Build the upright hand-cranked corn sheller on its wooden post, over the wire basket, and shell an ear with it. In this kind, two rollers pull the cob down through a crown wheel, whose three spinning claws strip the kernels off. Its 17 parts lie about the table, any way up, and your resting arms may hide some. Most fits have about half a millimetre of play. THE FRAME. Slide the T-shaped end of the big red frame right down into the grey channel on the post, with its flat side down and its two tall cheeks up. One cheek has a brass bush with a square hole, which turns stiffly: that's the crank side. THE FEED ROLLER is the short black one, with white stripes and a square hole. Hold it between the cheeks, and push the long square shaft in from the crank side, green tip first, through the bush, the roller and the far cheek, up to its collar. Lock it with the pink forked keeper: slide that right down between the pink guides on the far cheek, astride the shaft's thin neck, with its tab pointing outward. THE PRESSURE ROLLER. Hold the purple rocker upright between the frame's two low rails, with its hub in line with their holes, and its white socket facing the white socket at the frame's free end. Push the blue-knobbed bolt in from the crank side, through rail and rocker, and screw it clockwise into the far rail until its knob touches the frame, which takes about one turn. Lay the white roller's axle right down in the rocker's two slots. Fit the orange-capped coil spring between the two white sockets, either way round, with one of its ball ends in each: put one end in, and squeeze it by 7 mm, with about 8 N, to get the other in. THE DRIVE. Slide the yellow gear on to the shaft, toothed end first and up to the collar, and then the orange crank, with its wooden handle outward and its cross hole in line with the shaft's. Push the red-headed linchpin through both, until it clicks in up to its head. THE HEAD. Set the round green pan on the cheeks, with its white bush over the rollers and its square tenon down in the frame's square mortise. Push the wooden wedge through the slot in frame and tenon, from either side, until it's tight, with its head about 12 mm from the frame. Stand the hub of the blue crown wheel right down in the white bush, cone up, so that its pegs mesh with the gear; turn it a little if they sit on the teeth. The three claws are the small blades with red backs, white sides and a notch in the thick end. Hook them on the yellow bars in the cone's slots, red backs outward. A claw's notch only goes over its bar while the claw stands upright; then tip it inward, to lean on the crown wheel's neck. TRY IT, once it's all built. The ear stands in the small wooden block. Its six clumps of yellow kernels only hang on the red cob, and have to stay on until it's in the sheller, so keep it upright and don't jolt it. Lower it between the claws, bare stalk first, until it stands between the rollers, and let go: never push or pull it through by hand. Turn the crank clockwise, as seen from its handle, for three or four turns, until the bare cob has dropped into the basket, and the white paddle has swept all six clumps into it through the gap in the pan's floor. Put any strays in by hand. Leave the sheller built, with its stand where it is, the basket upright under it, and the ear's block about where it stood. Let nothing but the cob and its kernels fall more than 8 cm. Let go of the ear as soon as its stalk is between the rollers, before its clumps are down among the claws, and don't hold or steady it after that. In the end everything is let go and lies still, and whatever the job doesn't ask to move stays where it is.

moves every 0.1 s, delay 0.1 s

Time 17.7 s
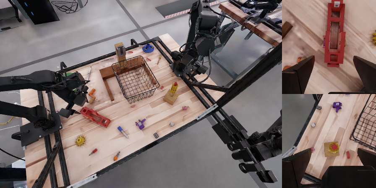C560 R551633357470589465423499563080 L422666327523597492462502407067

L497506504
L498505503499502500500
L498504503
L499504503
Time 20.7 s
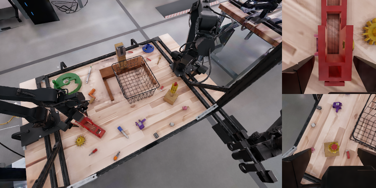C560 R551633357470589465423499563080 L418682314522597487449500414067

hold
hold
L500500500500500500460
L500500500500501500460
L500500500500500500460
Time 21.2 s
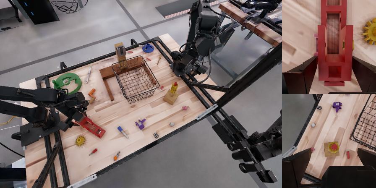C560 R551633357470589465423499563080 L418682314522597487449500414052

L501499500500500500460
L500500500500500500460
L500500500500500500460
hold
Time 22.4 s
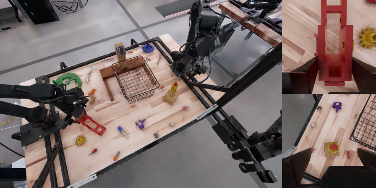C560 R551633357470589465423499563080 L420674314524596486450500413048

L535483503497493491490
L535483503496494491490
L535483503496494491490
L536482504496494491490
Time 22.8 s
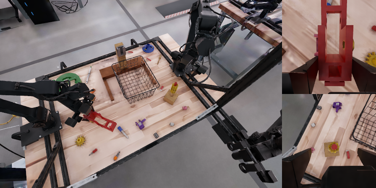C560 R551633357470589465423499563080 L436667315539591485460502408048

L536482503496494491490
L536482503496494491490
L535482504496494491490
L535481503496495490490
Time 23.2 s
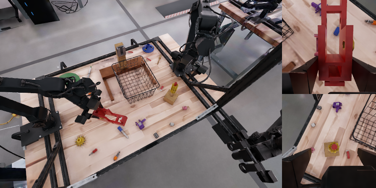C560 R551633357470589465423499563080 L448662317549586485468502405048

L534480503495495490490
L534481502495495491490
L534480503495495491490
L535480503495495491490
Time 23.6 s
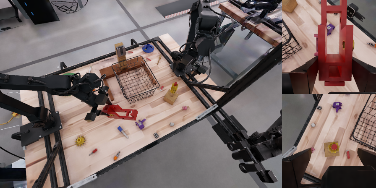C560 R551633357470589465423499563080 L463654318561577484476499403048

L541475503493495489490
L547471504491495487490
L549469504491495486490
L549468504490495486490
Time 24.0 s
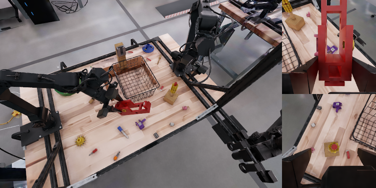C560 R551633357470589465423499563080 L480645319573566481482492402048

L530480503494497491490
L511492501498499496490
hold
hold
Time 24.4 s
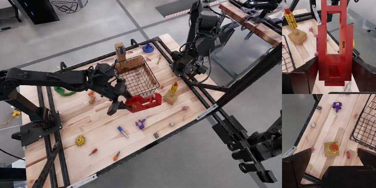C560 R551633357470589465423499563080 L490640320580557480485487402048

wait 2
R499500500499501500500
R498502497497504498500
R495502494493509496500
R491502492490514494500
R488503490487518492500
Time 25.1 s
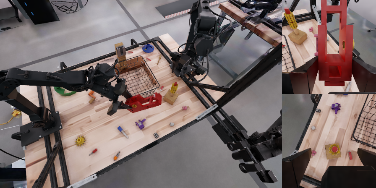C560 R549634356469588463427503568080 L490639320580556480485487402048

R485503488484521490500
R482502488481524488500
R480501488479525488500
R478500489478526487500
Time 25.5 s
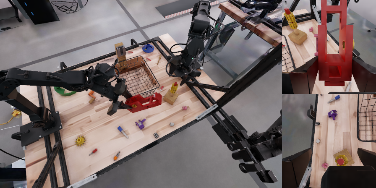C560 R544635351468583454451527583080 L490639320580556480485487402048

R476500490476526486500
R474498492475526486500
R474497494475525486500
R474496497476524486500
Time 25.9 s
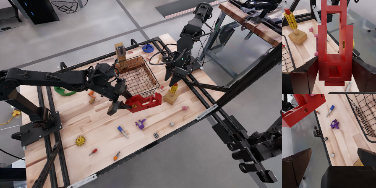C560 R533636347462571441496562578080 L490639320580556480485487402048

R475496499476522486500
R476495501477520487500
R477494503478517489500
R480495504480515491500
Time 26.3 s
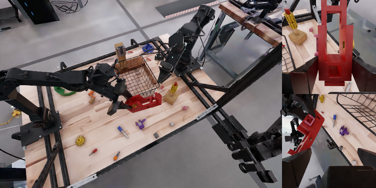C560 R523634346454559433530581551080 L490639320580556480485487402048

R484495505483512492500
R488495504486509493500
R491496504490507495500
R495498502494504497500
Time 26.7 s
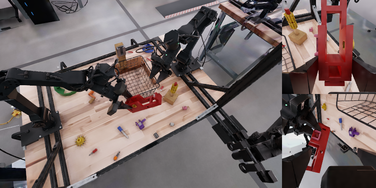C560 R517632348448550430544585528080 L490639320580556480485487402048

R498499501497501499500
hold
hold
hold
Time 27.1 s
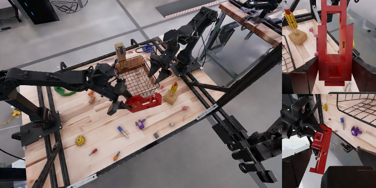C560 R515632348447547429548585521080 L490639320580556480485487402048

hold
R499499498497501499500
R499497493490502496500
R499493487481503493500
R499490485474502490500
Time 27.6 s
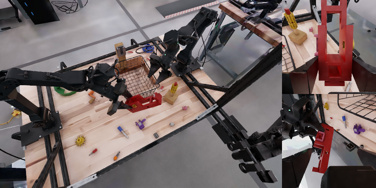C560 R515631347447542426550586513080 L490639320580556480485487402048

R501489486473501489500
R503491490477500490500
R503494494485499494500
R501498498494500498500
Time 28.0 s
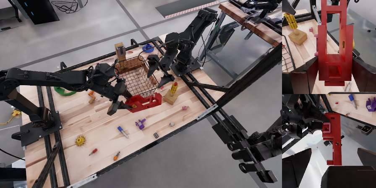C560 R515627342449525418561578486080 L490639320580556480485487402048

hold
hold
hold
hold
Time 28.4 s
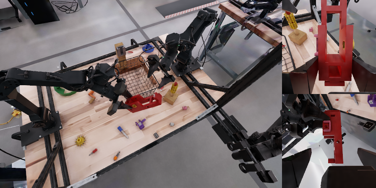C560 R516627341450521416563576482080 L490639320580556480485487402048

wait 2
R497500496
R490500485
R481501472
R476504463
R475508460
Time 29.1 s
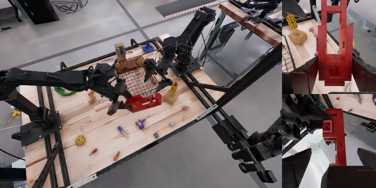C560 R512628336450522416563576482080 L490639320580556480485487402048

R479510464
R486508476
R494503490
R499500497
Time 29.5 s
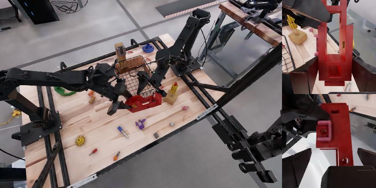C560 R504632322450522416562576482080 L490639320580556480485487402048

hold
hold
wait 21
R498499497499500500492
R497499494499500500492
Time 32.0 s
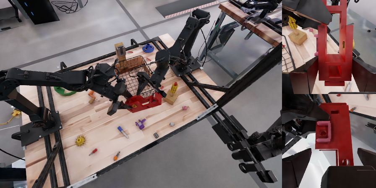C560 R504632321450521416562576482079 L490639320580556480485487402048

R496500493500500500495
R497500494
R497500495
R498500495
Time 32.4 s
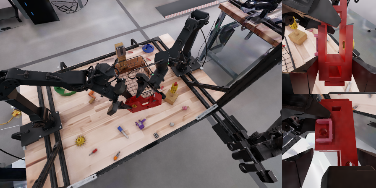C560 R503632319450521416563576481073 L490639320580556480485487402048

R497500496
R498501496
R498501496
R498501496
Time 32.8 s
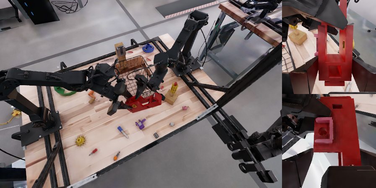C560 R502632317450521416563576482073 L490639320580556480485487402048

R497500496
R498500497
R498501497
R498501496
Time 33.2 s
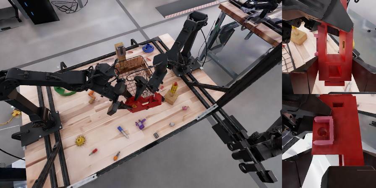C560 R501632315450521416563576482073 L490639320580556480485487402048

R497501496
R497501496
R498501496
R498500498
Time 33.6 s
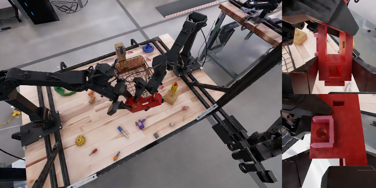C560 R500633314450521416563576482073 L490639320580556480485487402048

hold
hold
hold
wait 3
R500500500499500501460
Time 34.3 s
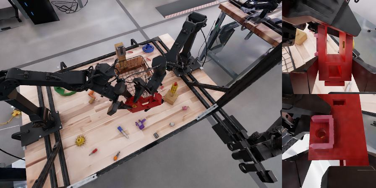C560 R500633313450521416563576482073 L490639320580556480485487402048

R501500500499499500460
R500500500500499500460
R499500500500500500460
R500500500500500500460
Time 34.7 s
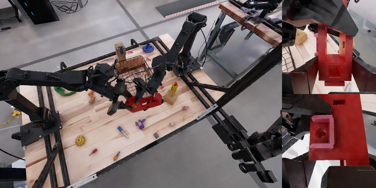C560 R500633313450521416562576482058 L490639320580556481485487402048

R501500500500500500460
hold
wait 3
L500500500500500500515
L500500499500500500515
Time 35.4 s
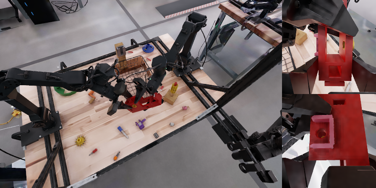C560 R500633313450521416562576481058 L490639320580556480485487402048

L500500500500500500513
hold
hold
hold
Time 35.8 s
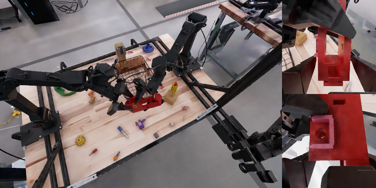C560 R500633313450521416563576482058 L491639320580556480485487402061

hold
R500498500
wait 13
L495496501
L490494502
L488491503
L488491503
L488492503
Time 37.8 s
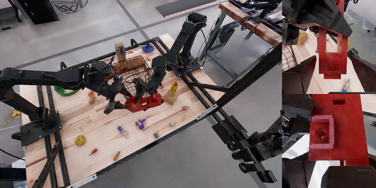C560 R500633313450521416563576482058 L487637321580556480485487402061

L488492503
L488492509500499501500
L489491516501497501500
L491491526502495501500
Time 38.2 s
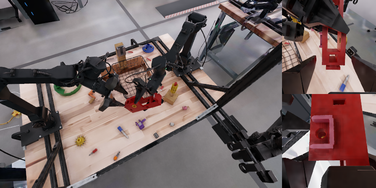C560 R500633313450521416563576482058 L483634323580557480485487402061

L493493533502493501500
L496495526501494501500
L496497525501494501500
L495498531502493501500
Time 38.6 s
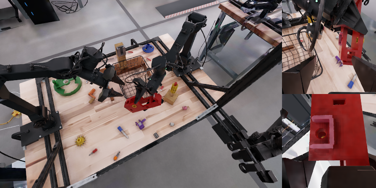C560 R500633313450521416563576482058 L480631334580558488494489401061

L495497537502492501500
L494497537502492502500
L492497536502492502500
L491497536502492502500
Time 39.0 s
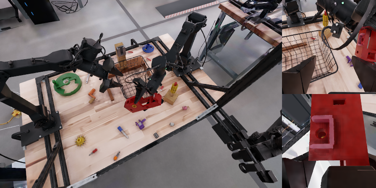C560 R500633313450521416563576482058 L477630348580560499505491401061

L494498524501495501500
L493498524501495501500
L489498530501494502500
L486497537501492502500
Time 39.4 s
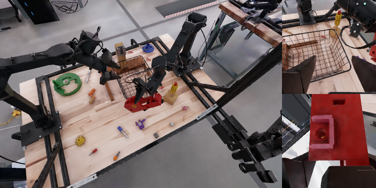C560 R500633313450521416563576482058 L474630360578562507514493401061

L491499523501495501500
L491499522501495501500
L487499528501493502500
L483498534501492502500
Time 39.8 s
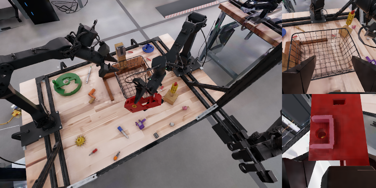C560 R500633313450521416563576482058 L469629371576564514522495403061

L489499522501495502500
L488498521501495502500
L484498526501494502500
L480498531501492502500
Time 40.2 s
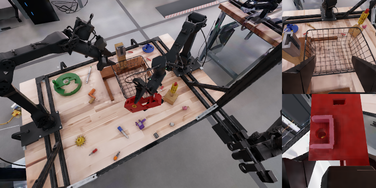C560 R500633313450521416563576482058 L463629381573566521531497405061

L487498521501495501500
L488499517500496501500
L488499515500496501500
L488498515500496501500
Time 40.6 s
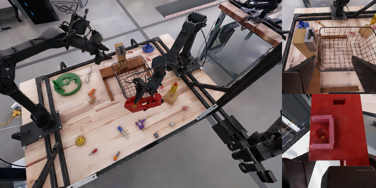C560 R500633313450521416563576482058 L457628390569567527538498407061

L491499511500497501500
L493498509
L495500508501498501500
L496499507
